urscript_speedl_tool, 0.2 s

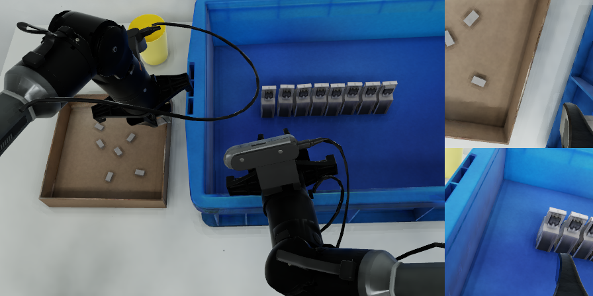R 42 546 283, -4 38 92, 98 -19 12, 30. L -135 563 341, 14 98 15, 96 -17 24, 15. Camera 715, -6 89 45, 100 6 0

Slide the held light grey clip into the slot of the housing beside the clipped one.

speedl(in_tool([0.012, -0.112, -0.026, 0.04, 0.08, -0.18]), a=5) # right
rq_move(181) # right
speedl(in_tool([-0.020, 0.138, -0.029, -0.12, 0.10, 0.05]), a=5) # left
rq_move(225) # left
